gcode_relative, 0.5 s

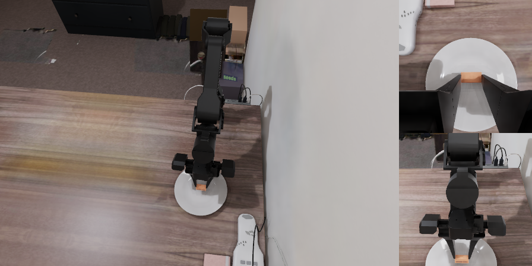R 331 -4 57, 49 -1 -87, -4 -100 -1, 26. Camera 628 20 794, -55 -6 -83, -11 99 0

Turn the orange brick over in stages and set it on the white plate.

G91 G1 X-4.4 Y0.4 Z-12.2 A0.2 B4.8 C0.3 S0.0
